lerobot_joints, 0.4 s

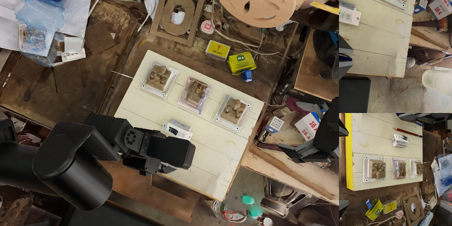R joints -24 -47 19 -95 -7 22 83, 462 -234 149, 4 73 -68, 100 -6 0, 88. L joints -26 22 -61 -132 -33 86 -72, 306 -38 94, 5 -52 -85, -99 -12 1, 11. Camera 237 -66 930, 19 8 -98, 39 -92 0
{"right_j1.pos": -23.6, "right_j2.pos": -46.9, "right_j3.pos": 18.6, "right_j4.pos": -94.9, "right_j5.pos": -7.2, "right_j6.pos": 21.8, "right_j7.pos": 83.4, "right_grip.pos": 83, "left_j1.pos": -26.3, "left_j2.pos": 21.5, "left_j3.pos": -61.3, "left_j4.pos": -131.7, "left_j5.pos": -32.5, "left_j6.pos": 85.7, "left_j7.pos": -71.7, "left_grip.pos": 11}

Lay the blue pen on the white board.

{"right_j1.pos": -23.6, "right_j2.pos": -46.9, "right_j3.pos": 18.6, "right_j4.pos": -94.9, "right_j5.pos": -7.2, "right_j6.pos": 21.8, "right_j7.pos": 83.4, "right_grip.pos": 83, "left_j1.pos": -27.6, "left_j2.pos": 2.2, "left_j3.pos": -67.0, "left_j4.pos": -114.9, "left_j5.pos": -44.0, "left_j6.pos": 87.1, "left_j7.pos": -74.0, "left_grip.pos": 0}
